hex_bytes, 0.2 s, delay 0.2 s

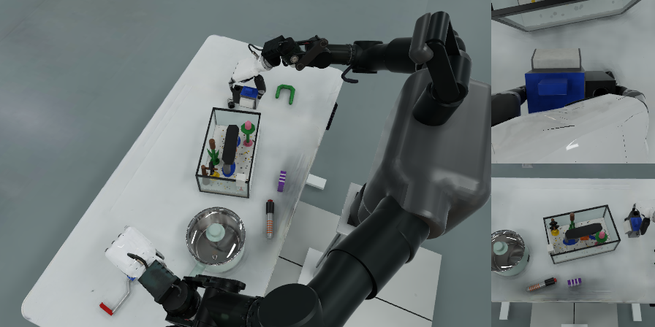R -1 900 811, -6 98 -19, -95 0 32, 87, tips -28 76 190, -30 188 206, -32 117 142, -51 122 141, -69 129 139. L -240 801 258, -10 90 42, -76 -34 55, 46, tips 11 91 200, 12 166 210, 20 115 147, 38 118 146, 56 125 146. Camera 1002, 0 86 51, 100 0 0

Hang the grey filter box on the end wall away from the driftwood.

87E8597128057FA7C69A2800800800800800800800800800800800800800800800800800800800800800875800800800800800800800800800800800800800800800
